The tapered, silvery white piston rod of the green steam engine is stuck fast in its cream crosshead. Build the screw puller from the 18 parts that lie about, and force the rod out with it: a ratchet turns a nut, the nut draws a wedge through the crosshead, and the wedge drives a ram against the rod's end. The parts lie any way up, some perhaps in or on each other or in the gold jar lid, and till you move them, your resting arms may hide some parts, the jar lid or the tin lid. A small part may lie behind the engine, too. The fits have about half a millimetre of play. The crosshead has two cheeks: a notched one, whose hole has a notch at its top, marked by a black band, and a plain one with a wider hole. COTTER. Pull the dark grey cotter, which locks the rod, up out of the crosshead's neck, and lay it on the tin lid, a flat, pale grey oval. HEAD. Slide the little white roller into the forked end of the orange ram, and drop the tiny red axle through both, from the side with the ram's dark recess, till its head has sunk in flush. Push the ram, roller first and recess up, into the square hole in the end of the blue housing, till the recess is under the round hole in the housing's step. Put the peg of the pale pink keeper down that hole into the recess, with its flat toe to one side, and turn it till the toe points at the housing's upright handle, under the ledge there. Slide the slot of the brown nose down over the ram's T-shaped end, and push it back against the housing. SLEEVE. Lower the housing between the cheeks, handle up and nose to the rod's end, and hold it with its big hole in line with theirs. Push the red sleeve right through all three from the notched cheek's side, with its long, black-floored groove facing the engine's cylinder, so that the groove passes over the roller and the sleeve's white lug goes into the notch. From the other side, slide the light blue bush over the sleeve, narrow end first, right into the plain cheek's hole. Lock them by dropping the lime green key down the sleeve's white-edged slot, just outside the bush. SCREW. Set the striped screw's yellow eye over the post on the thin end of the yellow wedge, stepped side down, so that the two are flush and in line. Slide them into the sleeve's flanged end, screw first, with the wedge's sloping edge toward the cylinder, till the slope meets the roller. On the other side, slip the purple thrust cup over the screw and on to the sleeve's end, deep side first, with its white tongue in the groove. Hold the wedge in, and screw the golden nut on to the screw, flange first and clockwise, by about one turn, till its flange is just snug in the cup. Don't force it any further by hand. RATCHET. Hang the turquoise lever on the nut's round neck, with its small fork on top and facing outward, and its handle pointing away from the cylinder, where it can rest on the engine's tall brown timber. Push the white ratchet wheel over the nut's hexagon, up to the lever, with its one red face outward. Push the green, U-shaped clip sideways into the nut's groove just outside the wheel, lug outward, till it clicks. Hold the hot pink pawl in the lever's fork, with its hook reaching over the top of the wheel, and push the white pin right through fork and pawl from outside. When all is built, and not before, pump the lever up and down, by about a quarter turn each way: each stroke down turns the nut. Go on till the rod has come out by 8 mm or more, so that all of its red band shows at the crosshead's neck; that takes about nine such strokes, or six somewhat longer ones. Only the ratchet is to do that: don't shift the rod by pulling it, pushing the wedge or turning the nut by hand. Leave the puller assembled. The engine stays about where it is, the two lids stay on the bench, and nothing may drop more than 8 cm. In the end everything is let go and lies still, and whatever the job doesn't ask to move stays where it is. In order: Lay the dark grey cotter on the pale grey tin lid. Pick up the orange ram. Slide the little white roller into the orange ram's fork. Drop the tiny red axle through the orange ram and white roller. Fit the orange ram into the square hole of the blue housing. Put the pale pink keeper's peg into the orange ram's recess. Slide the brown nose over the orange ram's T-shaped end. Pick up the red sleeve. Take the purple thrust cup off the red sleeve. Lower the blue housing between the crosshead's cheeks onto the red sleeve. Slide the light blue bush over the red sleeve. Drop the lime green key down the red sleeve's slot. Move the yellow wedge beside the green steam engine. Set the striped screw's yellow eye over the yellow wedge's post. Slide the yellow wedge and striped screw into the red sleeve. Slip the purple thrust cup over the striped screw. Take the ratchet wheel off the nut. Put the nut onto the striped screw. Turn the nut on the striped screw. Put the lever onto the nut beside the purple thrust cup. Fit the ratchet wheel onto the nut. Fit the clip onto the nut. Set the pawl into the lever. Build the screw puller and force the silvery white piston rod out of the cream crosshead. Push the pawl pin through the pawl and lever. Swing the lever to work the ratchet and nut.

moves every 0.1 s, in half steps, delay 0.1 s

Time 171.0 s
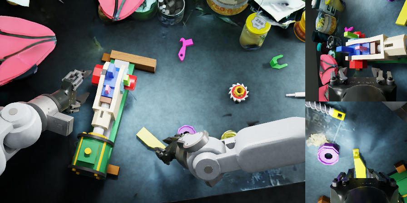C572 R509805323465590527423489437032e620711313 L461779361540570559484569430066e380692248

R543500494463544509500
R547502496463544507500
R547500496463544507500
R547500496465544509500
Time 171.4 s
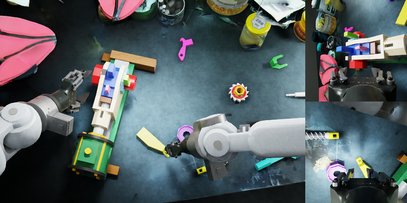C572 R518805320467593512409472470032e628708307 L461779361540570559484569430066e380692248

R550502496465544507500
R551504494463542507500
R550502496463544507500
R552504496463544507500
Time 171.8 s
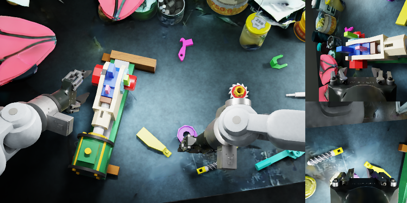C572 R527806318463593497407463508032e637704299 L461779361540570559484569430066e380692248

R552504496465544507500
R555504495465544507500
R553504492463544507500
R553504494463544507500
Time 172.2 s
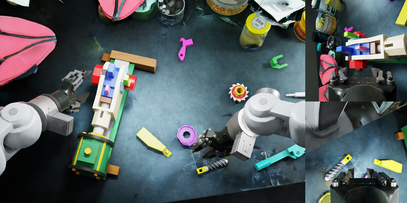C572 R537806315455588485418466546032e644700291 L461779361540570559484569430066e380692248

R552504496463544505500
R552506496463544505500
R551506494463542507500e519492463
R549506494463542507500
